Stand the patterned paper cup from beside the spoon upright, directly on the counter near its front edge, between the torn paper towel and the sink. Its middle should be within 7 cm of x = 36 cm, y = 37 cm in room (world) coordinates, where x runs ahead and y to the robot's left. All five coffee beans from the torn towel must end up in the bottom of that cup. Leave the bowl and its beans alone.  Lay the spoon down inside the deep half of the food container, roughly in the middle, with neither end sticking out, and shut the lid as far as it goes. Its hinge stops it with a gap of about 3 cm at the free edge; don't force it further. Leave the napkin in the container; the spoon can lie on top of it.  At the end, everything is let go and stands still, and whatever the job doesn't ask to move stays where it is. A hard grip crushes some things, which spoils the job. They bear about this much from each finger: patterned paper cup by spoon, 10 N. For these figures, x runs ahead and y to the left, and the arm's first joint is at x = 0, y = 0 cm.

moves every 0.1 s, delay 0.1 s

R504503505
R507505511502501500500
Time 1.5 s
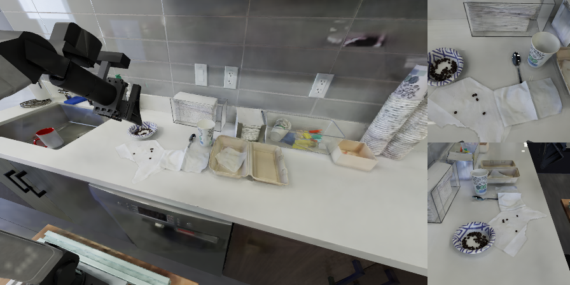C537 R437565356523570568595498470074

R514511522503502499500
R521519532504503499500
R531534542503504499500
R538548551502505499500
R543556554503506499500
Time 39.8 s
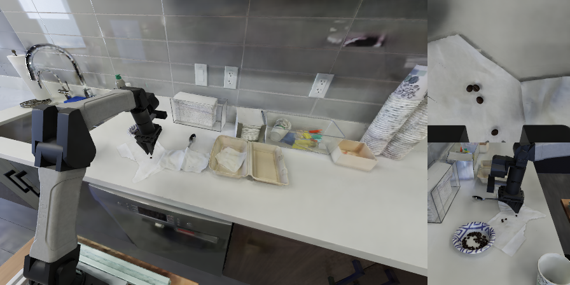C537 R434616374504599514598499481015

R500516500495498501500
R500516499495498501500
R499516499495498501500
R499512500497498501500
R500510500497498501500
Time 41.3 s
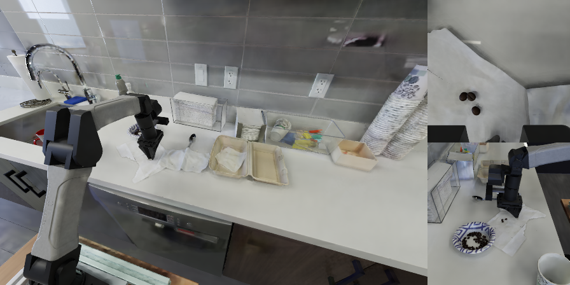C537 R434622374503600508598499482015

R500501500500500501495
R500501500500500500493
R499501499499500500495
R499501499499500500495
R500501499499501500495
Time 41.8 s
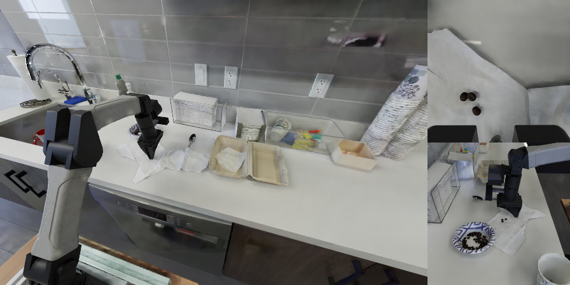C537 R434622374503600508598499482006

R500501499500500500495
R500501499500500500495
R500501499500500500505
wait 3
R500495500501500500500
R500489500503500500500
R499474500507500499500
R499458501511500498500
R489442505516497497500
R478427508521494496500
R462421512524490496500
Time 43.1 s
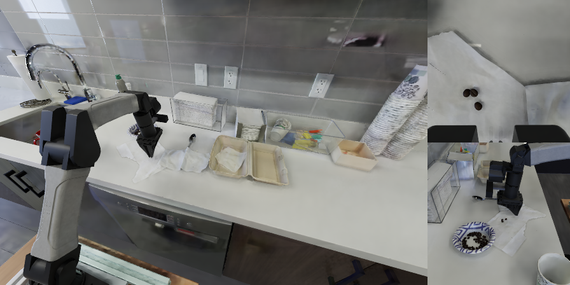C537 R433618374504599513599499483006

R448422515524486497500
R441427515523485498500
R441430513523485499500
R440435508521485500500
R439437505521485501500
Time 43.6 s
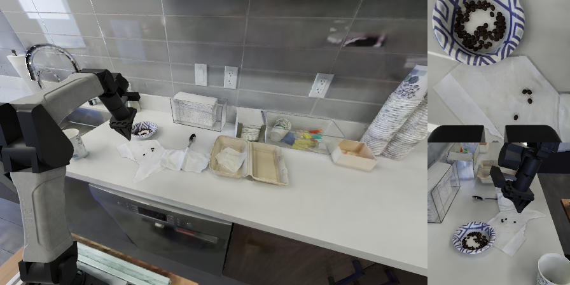C537 R412599380501594533600498503000

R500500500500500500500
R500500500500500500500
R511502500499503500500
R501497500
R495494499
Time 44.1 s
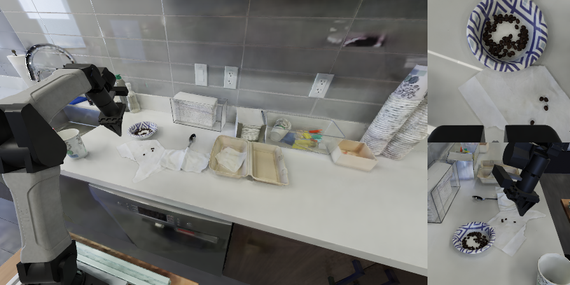C537 R406596381498593537600499509000

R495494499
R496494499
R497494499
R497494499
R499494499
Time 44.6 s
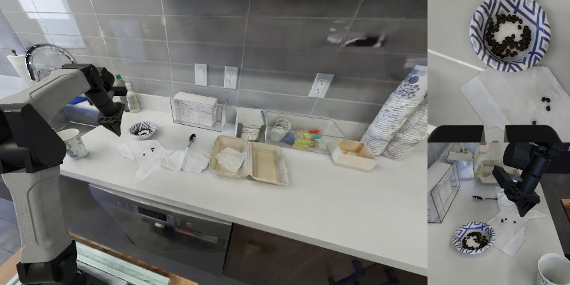C537 R405596381498593537600499510000

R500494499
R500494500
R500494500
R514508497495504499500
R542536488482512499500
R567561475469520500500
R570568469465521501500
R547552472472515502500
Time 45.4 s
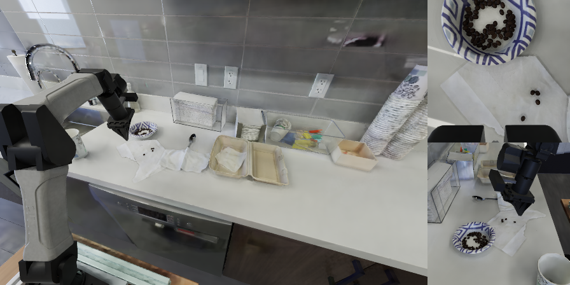C537 R416604379501597524600499499000

R516523480484507501500
R496503490494501501500
R493499495
R497499497
R500499496
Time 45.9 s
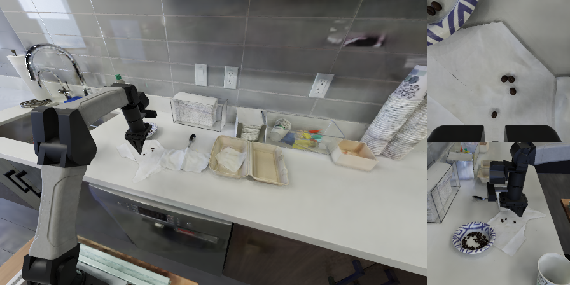C537 R424614373501600507600499491000

R500499497
hold
hold
hold
hold
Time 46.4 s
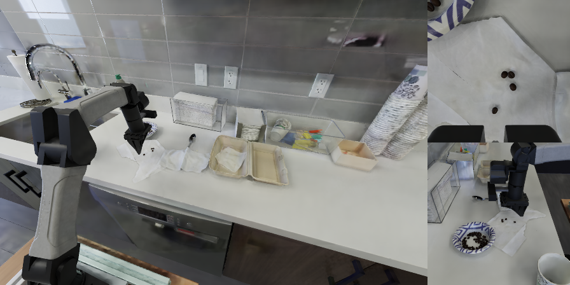C537 R424613372501600506600499490000

R501502501
hold
hold
R500502500
R500502500
R501505512504500499516
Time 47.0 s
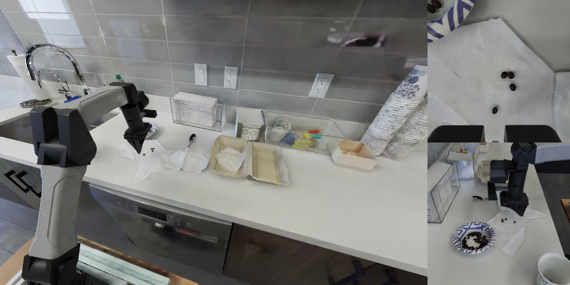C537 R424613372501600506599499490000

R502506521508500499516
R502507526511500499506
R503508524509500499500
R502510518506500499500
R501514511502500500500
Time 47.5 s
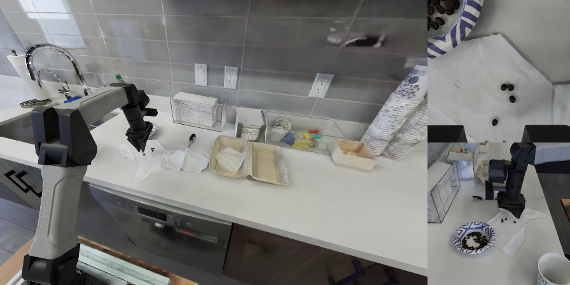C537 R424614377502599512599499490016

R501517508500500500500
R501517506499500500500
R501517505
R501514505499500500500
R500514505
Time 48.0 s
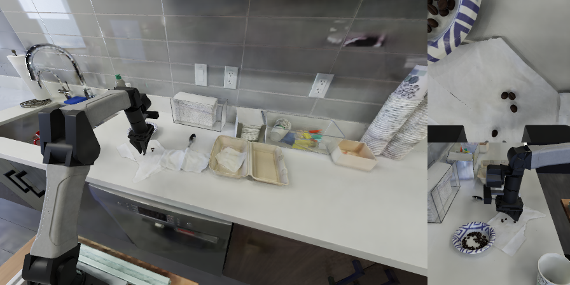C537 R424618378502599510599499490016

R500516504498500500500
R501512504
R501510504
R501506504
R501504504
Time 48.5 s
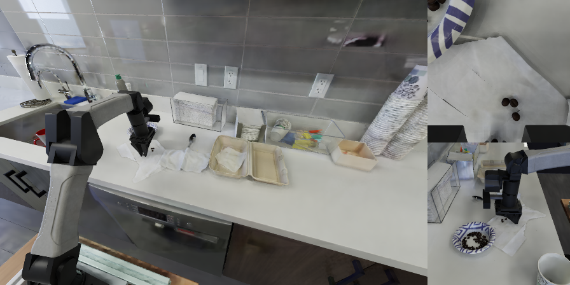C537 R424622378501600507599499490016

R501504504
R501504504
R501504504
R501504504
R501504504
R500503502
R500502501
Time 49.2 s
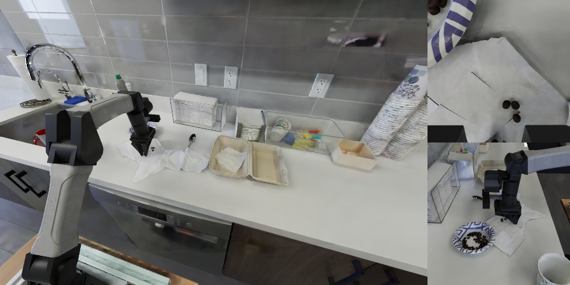C537 R424622378501600508599499490016

R500502501
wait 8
R500499503
R500496505502500500500
R500497505
R500499504501500500500
R500500504
R500501504
R500501504
R500501504
R500501504
R500501504
R500501504
R500501504
R500501504
R500501504
R500501504
R500501504
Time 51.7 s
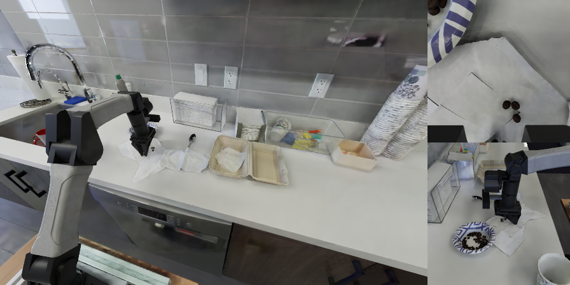C537 R424622379501600508599499490016

R500501504
R500501502
hold
hold
hold
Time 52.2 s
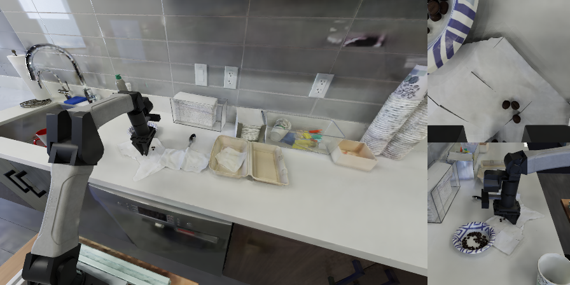C537 R425622380502600509599499490016

hold
hold
hold
R500499502
R500496504
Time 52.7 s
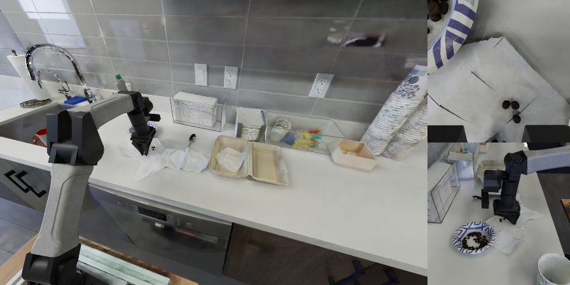C537 R425622380502600510599499490016

R499497502
R499499495
R498500490495500500500
R498502490495500500500
R498502490495500501500
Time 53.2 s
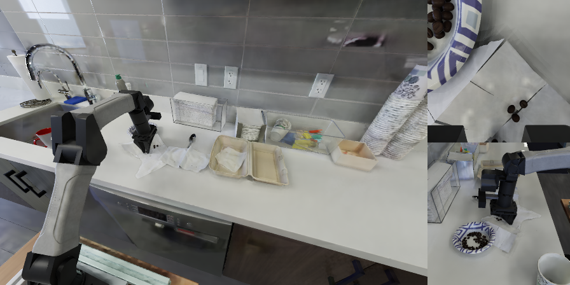C537 R425622383502599512599499490016

R498501489495500501500
R498501489495500500500
R498501489495500500500
R498501489495500500500
R498501489495500500500
R498501490495500500500
R498501490495500501500
R498501490496500500500
R498501490496500500500
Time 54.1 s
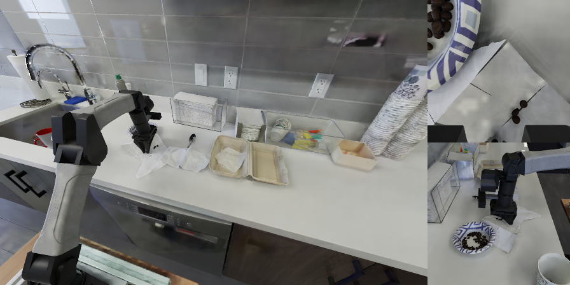C537 R425622383502599512599499489016

R499501491496500500500
R499501492497500500500
R500501495
R501501498
R501501498
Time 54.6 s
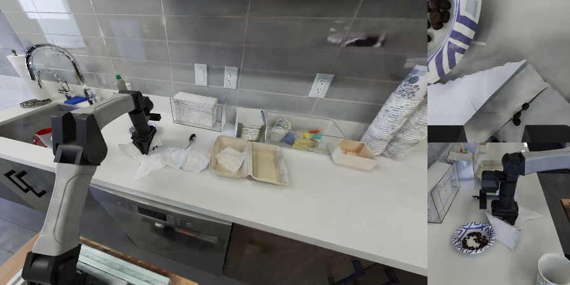C537 R424622382502600509599499489016

R501501498
R501501498
R501501498
R501500498
R501501498
R501501498
R501501498
R501500498
R501497498
R501493499502500500500
R501490499
R501487500504500500500
R501483499504500499500
R501479500505499499500
R501475500506500499500
R501472501508500499500
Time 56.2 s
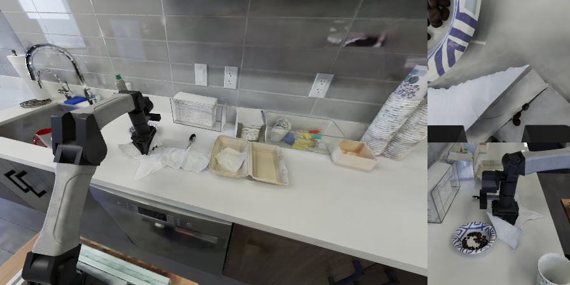C537 R424622381501600508599499489016

R501470502509500499500
R502468504510500499500
R502468506510500499500
R502468507511499499500
R502468508511500499500
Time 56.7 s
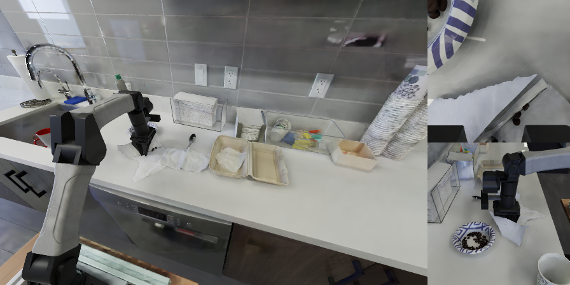C537 R424622379501600506599499489016

R502469509512500498500
R502468509512500498500
R502469509512500499500
R502471510511500499500
R502477509509500499500
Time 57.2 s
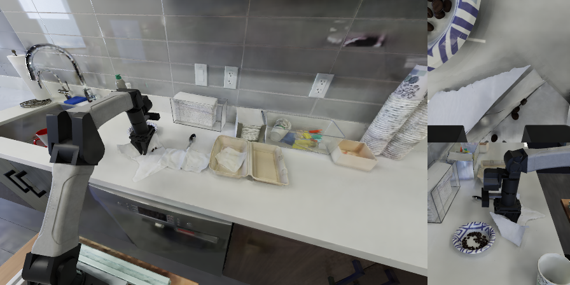C537 R424620379501600508599499489016

R502487509507500499500
R502494508505500499500
R502497507503500500500
R501498505
R501498503
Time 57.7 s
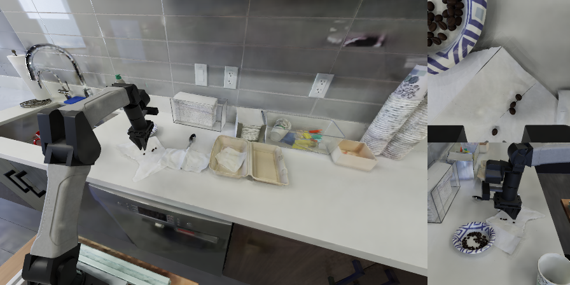C537 R424614381502599515599499489016

hold
R500504498
R500504499
R500504499
R500504499
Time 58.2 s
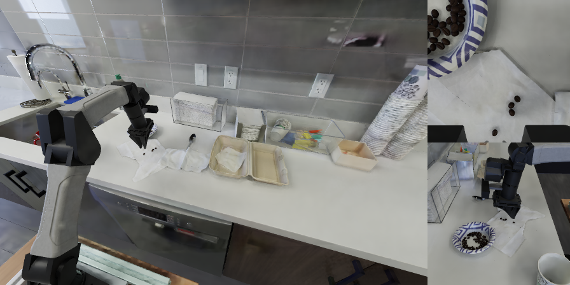C537 R424613382503599517599499489016

R500504499
R500504499
R499504499
R499504499
R499506496
R499508494498500500500
R499512494496500500500
R499512496497500500500
R500512498497500500500
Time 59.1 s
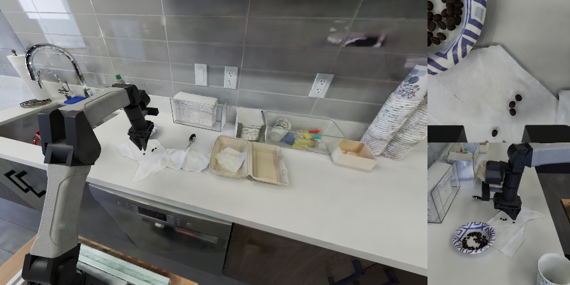C537 R424615381502599514599499489016

R500515498496500500500
R500516498496500500500
R500519498495500500500
R500521498495500501500
R500519498495500500500
R500518498496500500500
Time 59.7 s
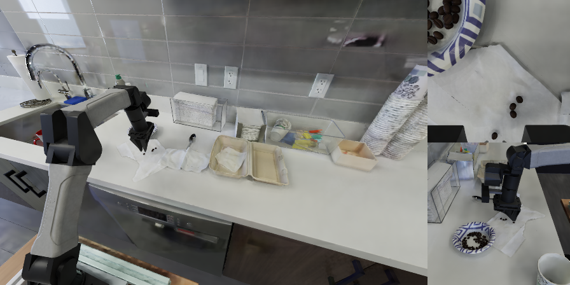C537 R424617380502599513599499489016

R500517498496500500500
R500517498496500500500
R500518497496499500500
R500517497496499500500
R500516497496500500500
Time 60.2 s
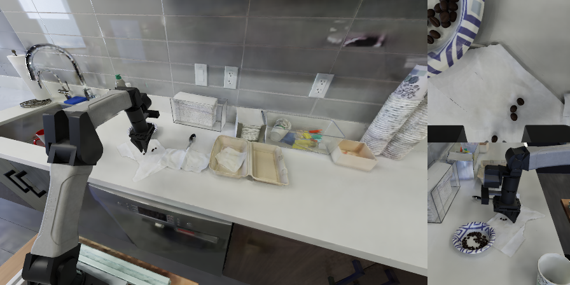C537 R424618380502599512599499489016

R500514498496500500500
R500514498496500500500
R500514498497500500500
R500510498
R500506499
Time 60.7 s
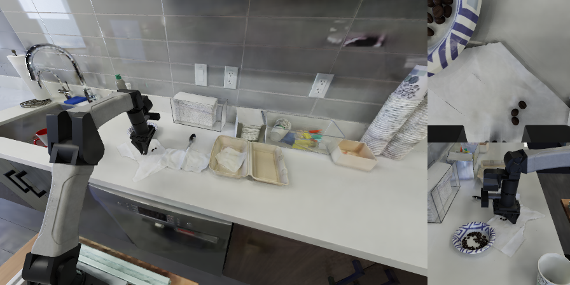C537 R424621380502600509599499489016

R500502501
hold
hold
hold
hold
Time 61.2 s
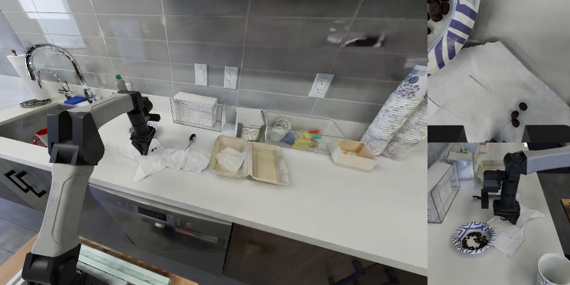C537 R424622380502600509599499489016

hold
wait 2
R500501499499500500495
R500501499499500500495
R500501499499500500494
R500500499499500500495
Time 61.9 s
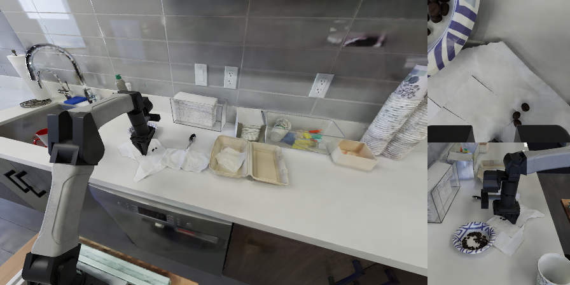C537 R424622380502600509599499489009

R500500499499500500495
hold
hold
hold
R500499499500500500505
